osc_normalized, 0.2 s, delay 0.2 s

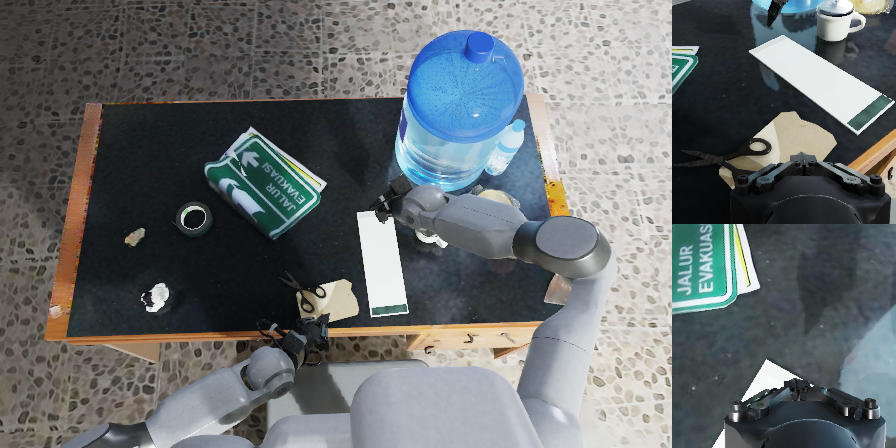R 621 -78 55, 36 26 -89, 57 -82 -1, 0. L 337 62 60, 58 -42 -70, -59 -81 0, 0. Camera 71 51 1381, 36 -1 -93, -3 -100 0

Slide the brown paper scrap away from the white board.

[-0.001, -0.002, -0.001, 0.000, 0.000, 0.000, 1.00, 0.038, -0.068, -0.030, 0.000, 0.000, 0.000, 1.00]
